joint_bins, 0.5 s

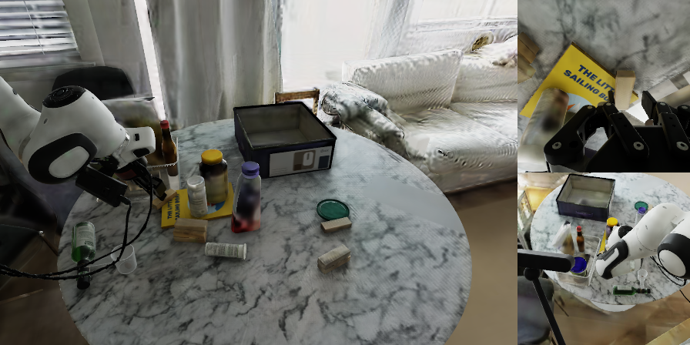R joints 19 25 -7 -135 22 184 -12, 596 80 48, 39 2 -92, -5 100 0, 42. Camera 224 -512 566, 67 47 -57, 58 -82 1

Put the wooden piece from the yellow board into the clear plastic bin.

122 135 134 130 127 133 128 121
